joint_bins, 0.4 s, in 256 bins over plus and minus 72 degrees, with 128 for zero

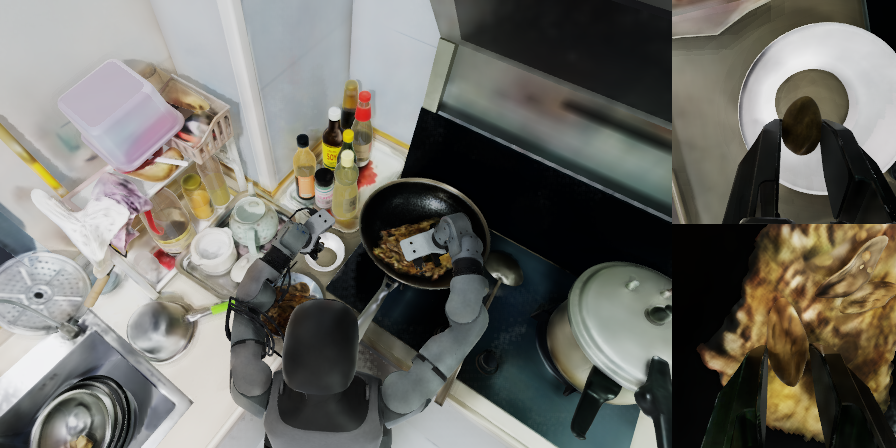R joints -111 -62 100 49 32 -26 82, 361 -211 132, 11 19 -98, 92 34 17, 21. L joints -94 29 -50 43 -37 72 -33, 405 59 57, 33 -31 -89, -69 -73 0, 21. Camera -115 -16 1017, 53 3 -85, 7 -100 1

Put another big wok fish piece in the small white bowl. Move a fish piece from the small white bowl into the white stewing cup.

112 123 127 94 126 154 112 55 149 160 164 76 106 154 151 55
